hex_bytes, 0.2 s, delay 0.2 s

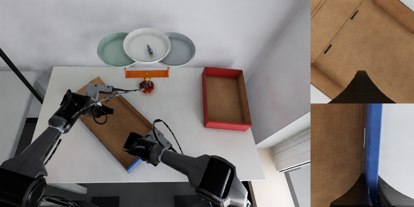R -12 808 211, 11 99 13, 71 1 -70, 9. L -201 719 353, 4 94 33, 99 0 -11, 0. Camera 850, 3 87 48, 100 -3 0

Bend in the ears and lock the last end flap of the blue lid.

9038A082F8328046C0FFF8487D081B82E7F27B6FFF
